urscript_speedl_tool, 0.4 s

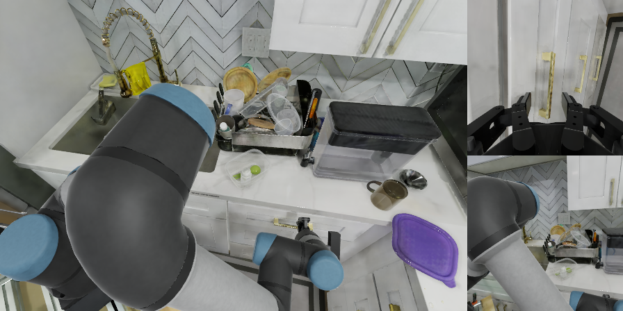R 230 750 270, 11 80 59, -6 60 -80, 44. Camera 678, 0 77 63, 100 0 0

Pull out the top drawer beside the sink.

speedl(in_tool([0.002, 0.030, 0.040, 0.03, -0.01, 0.11]), a=5)
rq_move(124)
